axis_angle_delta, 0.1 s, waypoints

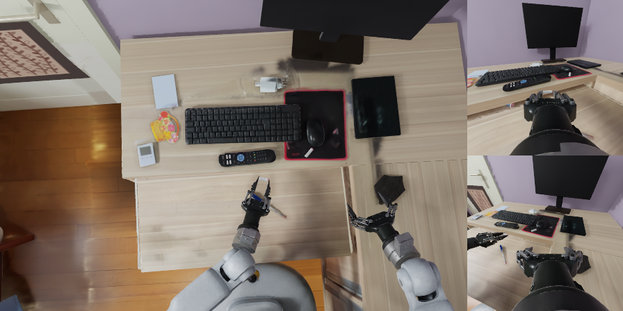R 411 -340 182, 77 21 -61, 26 -96 0, 102. L 495 -46 87, 87 -36 -35, -39 -92 -2, 34. Camera 368 62 1509, 15 -1 -99, -8 -100 0

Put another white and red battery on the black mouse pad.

left position: 0.8 -4.0 3.1; rotation: 0.23 0.47 -0.85 6.8; gripper: 2.0
